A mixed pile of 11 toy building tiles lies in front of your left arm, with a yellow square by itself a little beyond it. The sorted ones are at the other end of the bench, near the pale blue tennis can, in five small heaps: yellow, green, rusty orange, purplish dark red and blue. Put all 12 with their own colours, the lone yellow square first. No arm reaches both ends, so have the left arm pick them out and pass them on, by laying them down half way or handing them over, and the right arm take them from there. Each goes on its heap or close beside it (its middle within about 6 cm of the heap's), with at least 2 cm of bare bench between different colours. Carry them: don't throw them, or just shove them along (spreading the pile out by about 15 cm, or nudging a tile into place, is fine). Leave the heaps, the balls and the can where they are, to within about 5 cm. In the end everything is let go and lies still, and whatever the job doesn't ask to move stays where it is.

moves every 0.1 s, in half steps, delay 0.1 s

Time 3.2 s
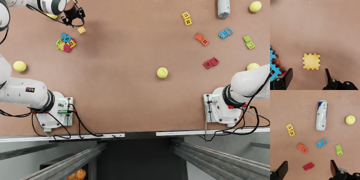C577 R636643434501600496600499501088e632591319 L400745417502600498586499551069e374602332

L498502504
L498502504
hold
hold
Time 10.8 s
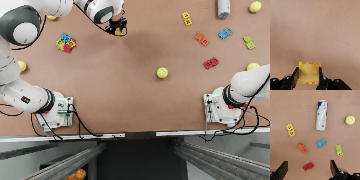C577 R636643434501600496600499501088e632591319 L474742398500600501588500548044e401610331

L660552496
L636570501
L592584511
L557590518
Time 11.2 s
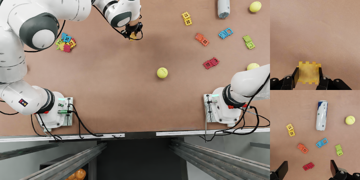C577 R636643434501600496600499501088e632591319 L494747394500600501589500546044e410618334

L531582523
L519570525
L519550525
L519536521
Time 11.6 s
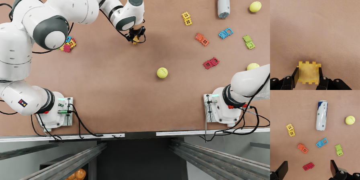C577 R636643434501600496600499501088e632591319 L495755394499600499588502547044e414624337

L521524519
L519520517
L519520517
L519520517
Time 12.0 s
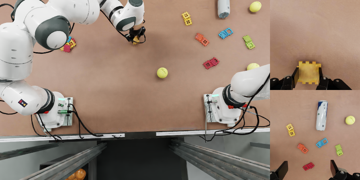C577 R636643434501600496600499501088e632591319 L496756395499600499588501547044e415626338

L515520515
L512518510
L508510506
L504502502
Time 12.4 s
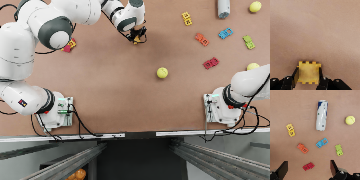C577 R636643434501600496600499501088e632591319 L497759397500600500588500547044e416628339

L500496500
L498492498
L496494498
L496494496
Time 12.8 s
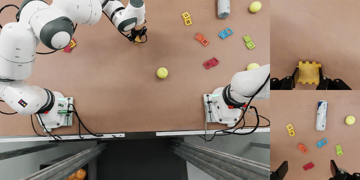C577 R636643434501600496600499501088e632591319 L498759397501600500588499547044e416629339

L494494496
L494494496
L494494496
L494496496
L494496496
L494496496
L494498496
L494498496
L494500496
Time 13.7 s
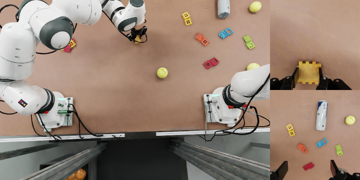C577 R636643434501600496600499501088e632591319 L498759397501600500588499547044e416629339

L494500496
L496500498
hold
hold
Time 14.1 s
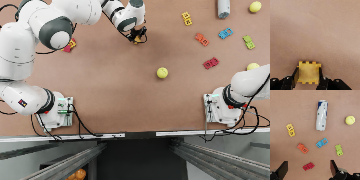C577 R636643434501600496600499501088e632591319 L498759397500600500588500547044e416628339

hold
hold
R494504498500500500480 L500500500500502500516
R486506495500500500480 L500500500500502500516
R452526486500498500481 L500500500500502500516
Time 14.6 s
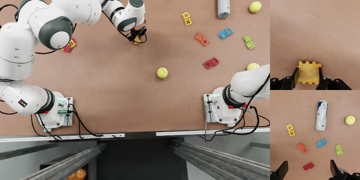C577 R636643434501600496600499501080e632591319 L497759397500600500588500547047e416628338

R419544477 L500500500500502500510
R371572463502496500500 L500494500
R338590448502494500500 L500488500
R320608433504490500500 L498460500
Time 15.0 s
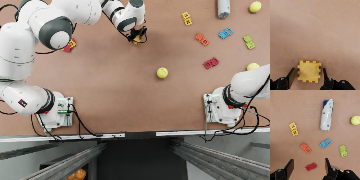C577 R621652433501600495600499504068e630591318 L497759397500600500588500547059e415627338

R317620425504488502500 L496434500
R321632423504486502500 L474412499
R327640424504484502500 L454402498
R329646428504482502500 L410420499494504498500
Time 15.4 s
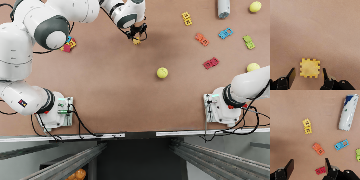C577 R592671425502600496599499513068e626590314 L496749398499600502588500547059e412622336

R328650432504478504500 L376444499492506496500
R326650436504478504500 L348474498488508494500
R324652442504476504500 L338492494484510491500
R324652448502476502500 L340500494484514489500
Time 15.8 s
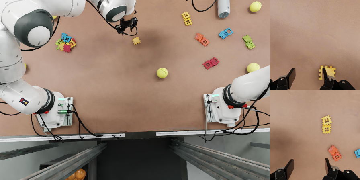C577 R565693415500600498597500526068e621591316 L475742401496600499589503544059e402612333

R324650452504476500500 L344500494484516487500
R323642458504478500500 L348496494485516485500
R321636459504480500500 L352494497485518485500
R317624461502482500500 L354492499485520483500
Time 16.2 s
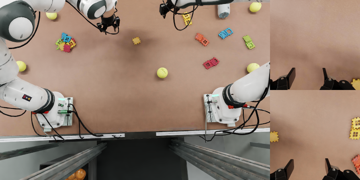C577 R539716405500600499592500538068e612597326 L448742401497600491593506537059e391606332

R313614467502484500500 L356492503485520483500
R315602471502488500500 L356492503485520483500
R319594475502492500500 L356492503483520485500
R350582485 L358492505485520485500
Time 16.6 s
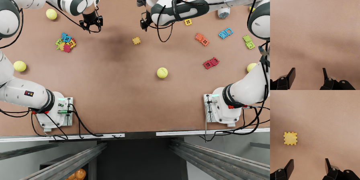C577 R513732397500600499589500546068e600607337 L423743402500599483596505527059e381603331

R382572494 L358492507484518487500
R428560507 L358494509486516487500
R461548517 L358496511488514488500
R483534519 L361502513492512488500
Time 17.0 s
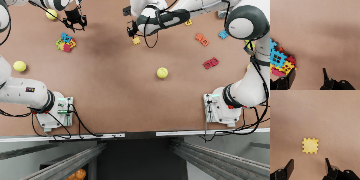C577 R500742394500600498588501547068e591617342 L401742403500597476598505519059e374602331

R491526520 L361508515494510488500
R491516516506502500500 L383510514496508490500
R492510512506500500500 L403512514496506492500
R490506510 L441512514498506492500
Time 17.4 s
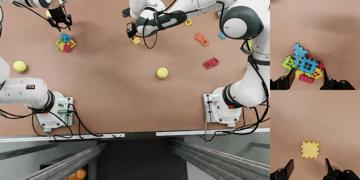C577 R499746395500600497588501547068e590620344 L377743404502596472599503515059e368602331

R492504510 L469510515500506494500
R492502510 L491510516500504494500
R492502510 L501510516500504496500
R492500510 L503510516500504496500
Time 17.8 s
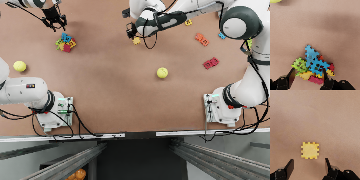C577 R499747395500600498588501547068e589620344 L372743403502596472599502515059e366602331

R492500510 L503510516500504496500
R492500508 L503510516500504496500
R494502504 L503510516500504496500
R496502502 L503510516
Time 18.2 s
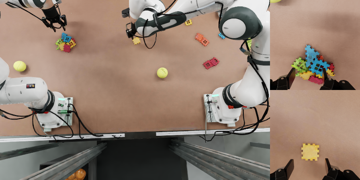C577 R498747396500600500588500547068e589621344 L372743403502596472599502514059e366602332

L503508516
L503506516
L504504512
L504500506
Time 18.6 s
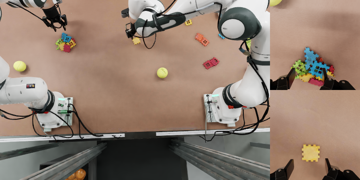C577 R498747396500600500588500547068e589621344 L372745405503596472599501512059e366603333

L504498500
L504496498
L502496496
L502496496
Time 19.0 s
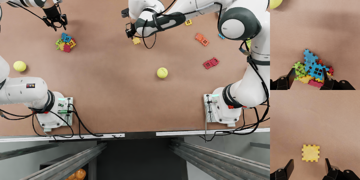C577 R498747396500600500588500547068e589621344 L373745406503596472599501512059e365604334

L502496496
L502496496
L502496496
L502496496
L502496496
R500508500500504500500 L500506494502500500495
R500516500 L498514492504500500495
R500534500 L498532492504500500495
R500550500 L498550492
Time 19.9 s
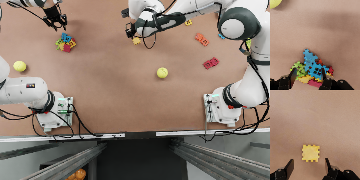C577 R498748396500600500589500546068e588622345 L373746406503596472599500513054e365604334

R500558500 L498560494
R498560500 L498568498
R496550500 L496562502
R496538502 L496556504
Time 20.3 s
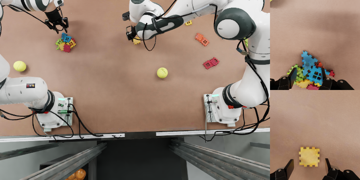C577 R499756396500600499589500546068e587625346 L373752404504596473599500513054e365605336

R494524504 L494542504
R494516504 L492532506
R494510504 L492524508
R496510504 L492520508
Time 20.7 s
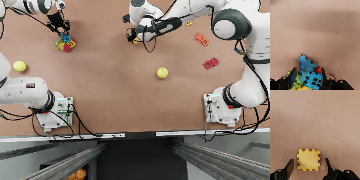C577 R499759396500600499589500546068e586627347 L374756404504596472599499513054e365607339

R496510504 L492520508
R496510504 L492522508
R496508504 L492522508
R496506504 L492520508
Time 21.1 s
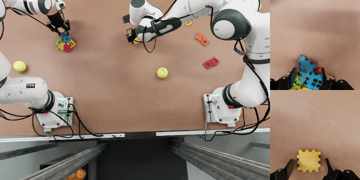C577 R499760396500600499589500546068e586627347 L374756404504596472599499513054e365608339

R496506504 L492518508
R496504504 L490518508
R496504504 L492516506
R496504502 L492512504
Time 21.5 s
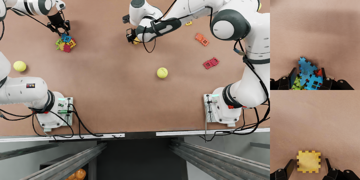C577 R498760396500600500589500545068e585628347 L373758404505596473599499514054e365608340

L496506504
L498500504
L498496504
L500496504
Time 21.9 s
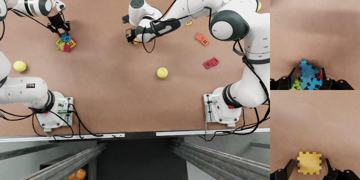C577 R498761396500600500589500545068e585628347 L373759405504596474599500513054e365609341

hold
hold
hold
hold
